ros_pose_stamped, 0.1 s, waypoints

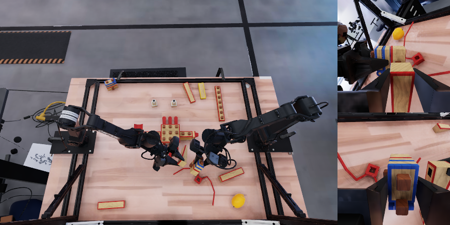R -135 -121 121, -48 51 -72, 40 85 34, 31. L -127 -36 130, -40 -84 -36, -48 53 -70, 31. Camera -301 15 1024, 42 0 -91, -1 -100 0
right_pose: {position: {x: -0.1354, y: -0.1209, z: 0.1206}, orientation: {x: -0.142, y: -0.916, z: -0.230, w: 0.297}}
right_gripper: {position: 0.0312}
left_pose: {position: {x: -0.1268, y: -0.0357, z: 0.1296}, orientation: {x: 0.115, y: -0.818, z: 0.471, w: 0.310}}
left_gripper: {position: 0.0313}

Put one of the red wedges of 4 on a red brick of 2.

right_pose: {position: {x: -0.1353, y: -0.1208, z: 0.1212}, orientation: {x: -0.144, y: -0.915, z: -0.230, w: 0.298}}
right_gripper: {position: 0.0000}
left_pose: {position: {x: -0.1275, y: -0.0387, z: 0.1291}, orientation: {x: 0.117, y: -0.818, z: 0.470, w: 0.310}}
left_gripper: {position: 0.0000}
